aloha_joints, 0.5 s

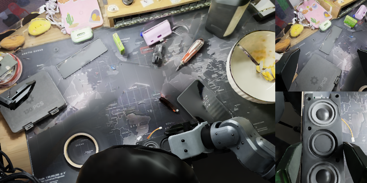R joints -28 -67 41 -37 12 17 59, 125 -65 73, -22 61 -76, 93 36 1, 53. L joints -6 48 54 -41 1 86 -84, 222 285 191, 76 -31 -57, -33 -94 7, 82. Camera 120 16 727, 19 2 -98, 13 -99 0
[-0.108, 0.833, 0.946, -0.710, 0.025, 1.503, -1.457, 1.00, -0.495, -1.172, 0.715, -0.654, 0.215, 0.304, 1.030, 0.65]

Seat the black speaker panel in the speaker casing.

[-0.108, 0.833, 0.946, -0.710, 0.025, 1.503, -1.457, 1.00, -0.479, -1.172, 0.734, -0.632, 0.191, 0.273, 1.032, 0.49]
